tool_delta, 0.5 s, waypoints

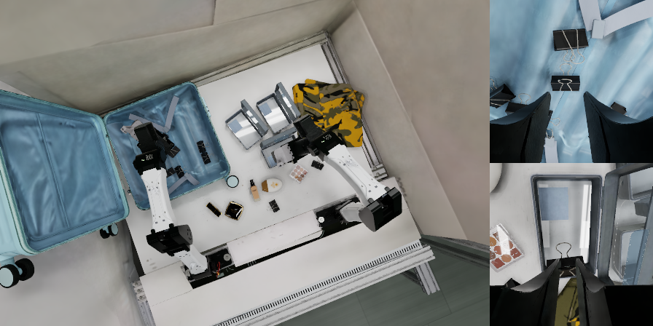R 183 956 128, -48 87 -9, -41 -14 90, 20. L -332 947 140, -32 87 38, 69 -7 72, 40. Camera 1061, 0 100 8, 100 0 0

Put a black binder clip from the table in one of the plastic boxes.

R461493540497500505486 L500500500500500500499
